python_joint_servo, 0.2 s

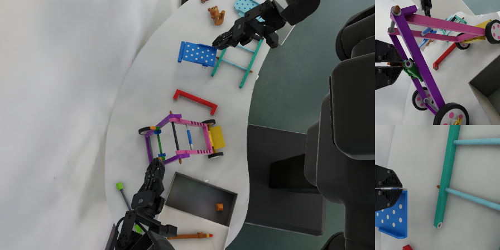R joints 60 -57 -39 -134 100 -38 23, 331 -378 105, 62 5 -78, -5 100 3, 4. L joints 81 124 50 -95 -81 -8 42, 435 112 181, 6 -90 -44, 75 33 -58, 8. Camera 329 160 963, 5 -23 -97, -98 -21 0
right.servo_j([1.047, -1.000, -0.676, -2.336, 1.747, -0.658, 0.406])
right.gripper.move(0.004)
left.servo_j([1.406, 2.159, 0.868, -1.664, -1.405, -0.146, 0.734])
left.gripper.move(0.008)

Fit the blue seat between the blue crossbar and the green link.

right.servo_j([1.115, -0.931, -0.671, -2.443, 1.844, -0.628, 0.383])
right.gripper.move(0.000)
left.gripper.move(0.000)
